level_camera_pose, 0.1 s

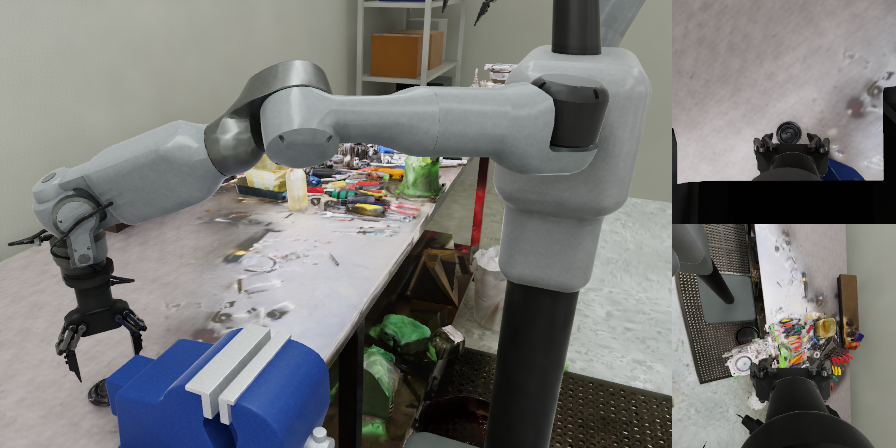R 306 85 1476, -29 95 15, -83 -32 44, 88. L -364 573 729, -1 100 1, 86 0 51, 85. Camera 611, 0 40 92, 100 0 0
R576521619471595515417468544088 L409643432499600501586500551085

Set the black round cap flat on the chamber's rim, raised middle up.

R576521619471595515417468545089 L410643431500600501585500552085
